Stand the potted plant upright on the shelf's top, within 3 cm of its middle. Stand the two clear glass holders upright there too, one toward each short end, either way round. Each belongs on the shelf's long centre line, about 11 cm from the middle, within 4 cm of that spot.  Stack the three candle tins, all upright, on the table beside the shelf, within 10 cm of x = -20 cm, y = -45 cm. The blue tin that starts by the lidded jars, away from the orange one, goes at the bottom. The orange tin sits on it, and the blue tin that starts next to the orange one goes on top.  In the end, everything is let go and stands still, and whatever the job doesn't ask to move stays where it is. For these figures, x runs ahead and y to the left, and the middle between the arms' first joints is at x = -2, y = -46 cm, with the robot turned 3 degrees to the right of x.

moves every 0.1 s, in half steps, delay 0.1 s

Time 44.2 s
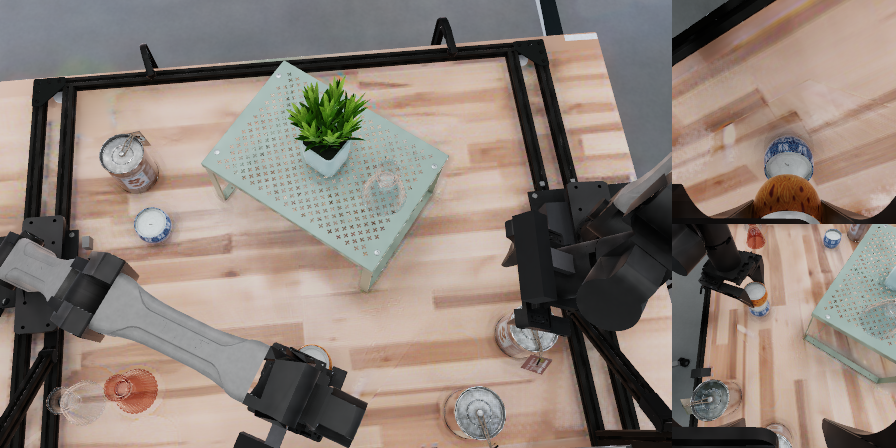C571 R558684292435576499500501600074 L493728274502600507407499538060

L503540495
L505534493
L501532496
L501524496
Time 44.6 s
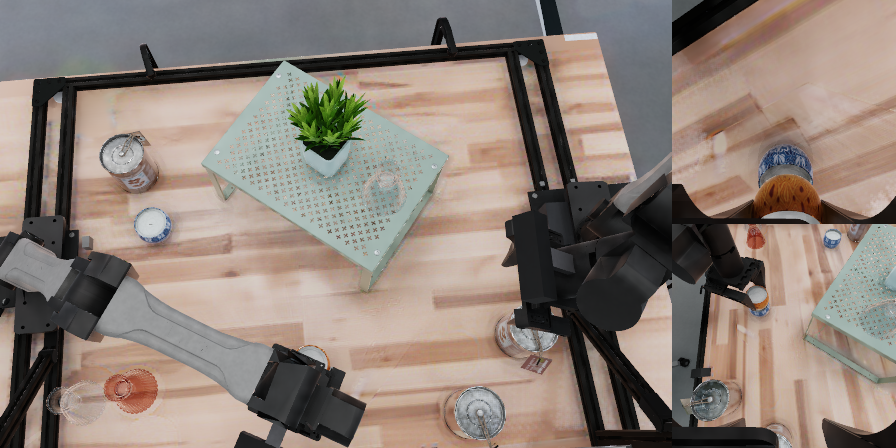C571 R558684292435576499500501600074 L493732274501600507407499538060

L503516495
L505510493
L503510493
L503510495
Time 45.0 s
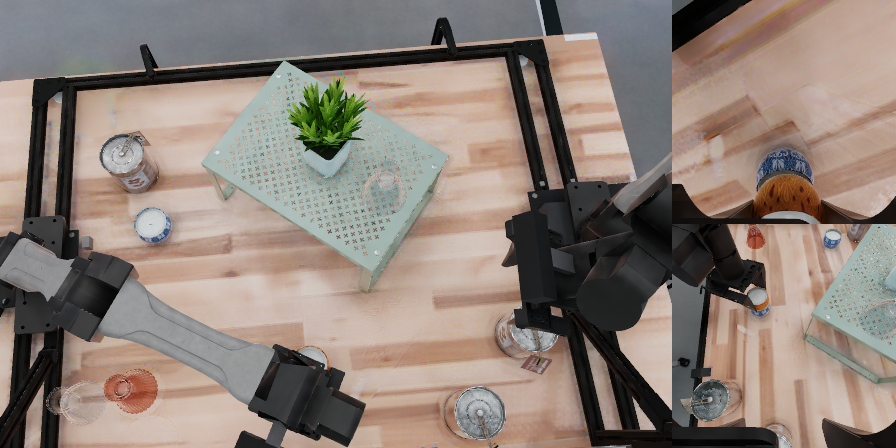C571 R558684292435576499500501600074 L493733274502600507407499538060

L501508496
L499504496
hold
hold
